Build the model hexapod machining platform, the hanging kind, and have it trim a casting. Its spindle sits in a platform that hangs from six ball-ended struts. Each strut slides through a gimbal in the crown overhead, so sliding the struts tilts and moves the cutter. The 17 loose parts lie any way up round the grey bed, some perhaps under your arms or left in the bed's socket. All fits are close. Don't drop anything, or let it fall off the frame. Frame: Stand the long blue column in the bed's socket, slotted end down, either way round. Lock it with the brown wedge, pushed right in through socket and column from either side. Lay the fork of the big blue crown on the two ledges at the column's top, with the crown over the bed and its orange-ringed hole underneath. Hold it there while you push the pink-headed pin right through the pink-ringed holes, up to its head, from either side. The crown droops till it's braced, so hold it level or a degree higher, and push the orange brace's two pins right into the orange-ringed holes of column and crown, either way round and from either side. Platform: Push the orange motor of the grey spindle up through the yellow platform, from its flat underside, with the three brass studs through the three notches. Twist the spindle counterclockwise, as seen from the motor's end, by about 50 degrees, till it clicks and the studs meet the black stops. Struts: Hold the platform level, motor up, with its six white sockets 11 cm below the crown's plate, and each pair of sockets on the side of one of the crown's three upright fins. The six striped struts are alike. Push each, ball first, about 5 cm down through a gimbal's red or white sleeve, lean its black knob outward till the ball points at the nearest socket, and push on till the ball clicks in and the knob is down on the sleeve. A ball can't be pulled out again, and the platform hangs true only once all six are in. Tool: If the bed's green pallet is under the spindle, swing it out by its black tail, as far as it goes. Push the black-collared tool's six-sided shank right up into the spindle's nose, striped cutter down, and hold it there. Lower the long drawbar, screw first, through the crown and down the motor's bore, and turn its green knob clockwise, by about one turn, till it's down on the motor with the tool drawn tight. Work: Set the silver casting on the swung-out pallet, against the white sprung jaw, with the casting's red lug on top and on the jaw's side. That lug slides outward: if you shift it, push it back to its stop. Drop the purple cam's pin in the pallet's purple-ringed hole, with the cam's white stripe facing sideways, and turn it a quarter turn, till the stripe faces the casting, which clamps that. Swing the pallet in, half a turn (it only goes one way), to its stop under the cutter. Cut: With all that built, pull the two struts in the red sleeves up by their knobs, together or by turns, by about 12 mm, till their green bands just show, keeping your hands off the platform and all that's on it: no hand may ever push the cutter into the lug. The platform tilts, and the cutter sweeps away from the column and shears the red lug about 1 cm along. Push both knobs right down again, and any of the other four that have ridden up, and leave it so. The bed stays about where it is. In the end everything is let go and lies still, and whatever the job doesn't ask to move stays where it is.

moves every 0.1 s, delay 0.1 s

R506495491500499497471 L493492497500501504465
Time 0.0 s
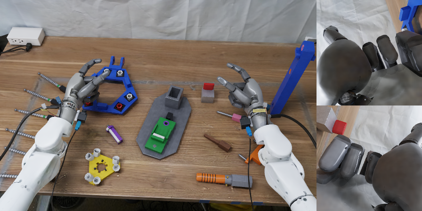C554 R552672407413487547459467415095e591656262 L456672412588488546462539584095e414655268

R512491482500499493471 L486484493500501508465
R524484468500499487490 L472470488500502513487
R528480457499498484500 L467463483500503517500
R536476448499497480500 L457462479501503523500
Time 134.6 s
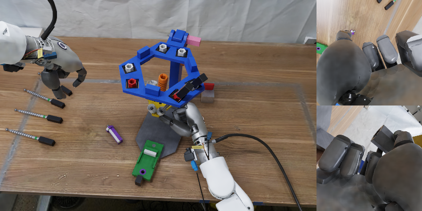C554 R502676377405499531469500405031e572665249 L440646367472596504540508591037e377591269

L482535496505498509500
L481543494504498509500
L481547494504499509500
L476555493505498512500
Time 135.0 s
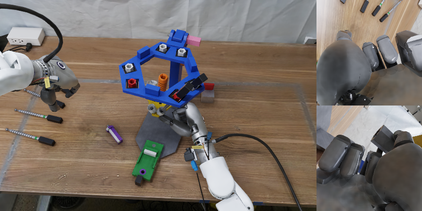C554 R502676377405499531469500405031e572665249 L431662368458590512536505593037e377598263

L473562492505498513500e501527487
L475568489505498513500
L475570489505497512500
L480563488502497509500
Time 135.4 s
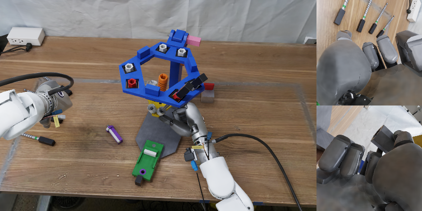C554 R502676377405499531469500405031e572665249 L419681368441578520533500595037e378607259

L483554490501498506500e510543486
L486538496501499503500e510534487
L488530497
L490516501
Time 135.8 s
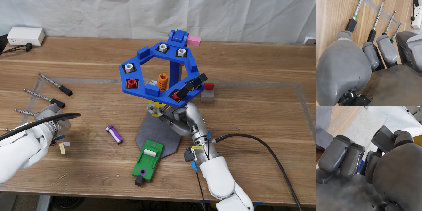C554 R502676377405499531469500405031e572665249 L413699366435573521531500595037e381621255

L493510501
L498506500e504511496
L499504500e505512495
hold
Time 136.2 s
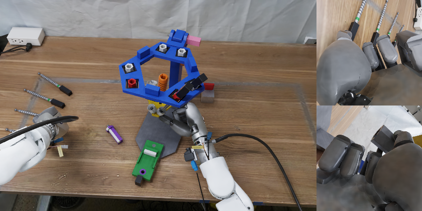C554 R502676377405499531469500405031e572665249 L411703366435573521531500595037e382624253

L498499501
hold
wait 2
L496510502500499501500
L492520504
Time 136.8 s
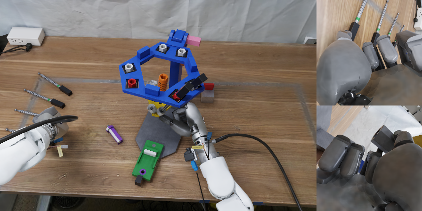C554 R502676377405499531469500405031e572665249 L410703367434573521530500595037e383625253

L491525503
L490523503
L492516502
L495511501
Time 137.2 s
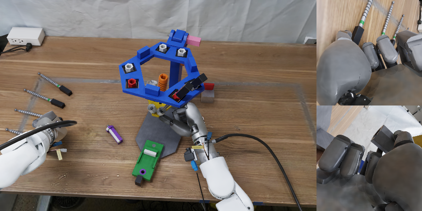C554 R502676377405499531469500405031e572665249 L406711368434572520529500596037e384629253

L498505501
L499502501
L500501501499500500462
L501500501499500500462
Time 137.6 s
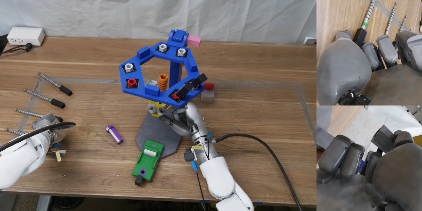C554 R502676377405499531469500405031e572665249 L405714368434572520529501596026e385630253

L501500501500500500488
L501500500500500500488
L501500500500500500488
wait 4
L501488500
L501476501
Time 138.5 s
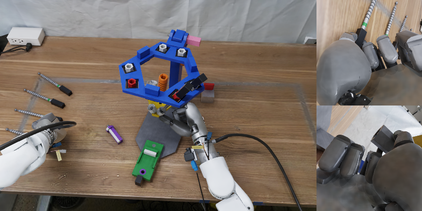C554 R502676377405499531469500405031e572665249 L405713368434573519529502596015e385629254

L505457505501500498490
L510446507501500495490
L519434511501500493490
L524429512501500491490e497491506
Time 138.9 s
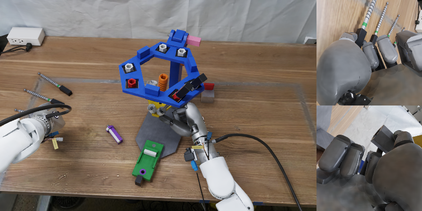C554 R502676377405499531469500405031e572665249 L409698368438577517528502596015e382623255

L528426514501500490490e500499510
L526424515501499490490
L526423517502499490490
L527423516502499490490
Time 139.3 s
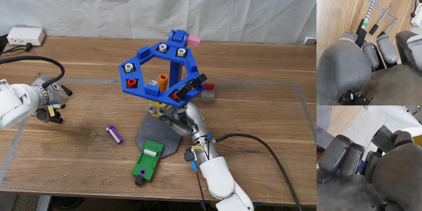C554 R502676377405499531469500405031e572665249 L421673370450586513527501596015e381620259

L527425515501499490490
L528425515501499489490
L531427516501499488490
L533429516501498487490e505477539
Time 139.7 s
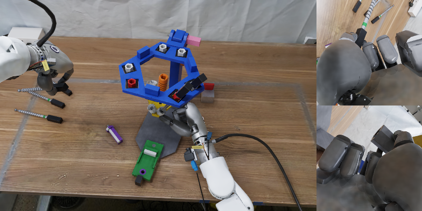C554 R502676377405499531469500405031e572665249 L433646373465593510526500597015e382616272

L537432516500498486490e506473540
L535433515499498487490
L538434514499498486490
L540434514499498485490e514473538
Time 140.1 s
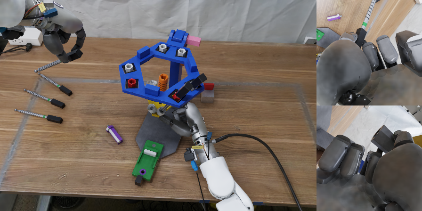C554 R502676377405499531469500405031e572665249 L448621378483598506523498597015e386609288

L543437514499499483490e513468533
L544440516499498483490
L551449516498498480490
L556455515497498478490e521482527
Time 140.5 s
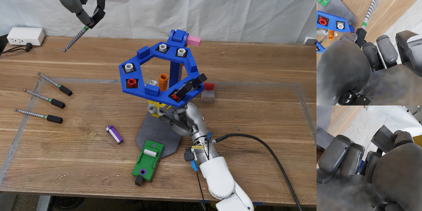C554 R502676377405499531469500405031e572665249 L469596383512599501520496598015e395600303

L559463516496498477490e519484522
L559467518496497477490
L565483517495497475490
L567496517494497474490e529522517
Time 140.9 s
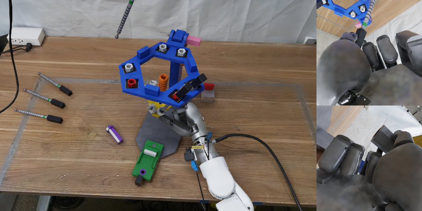C554 R502676377405499531469500405031e572665249 L494582389545589497515496599015e405599312

L557507514494498478490e525526511
L546511513495498482490
L531514508497499487490
L519517505497499491490
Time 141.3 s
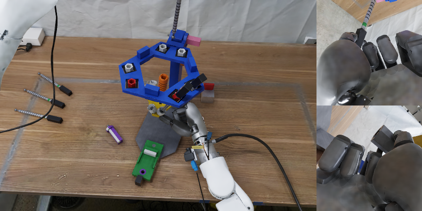C554 R502676377405499531469500405031e572665249 L513585393565576493512498599015e414607316

L507514503498499496490
L503511501
L500505501
L499503501
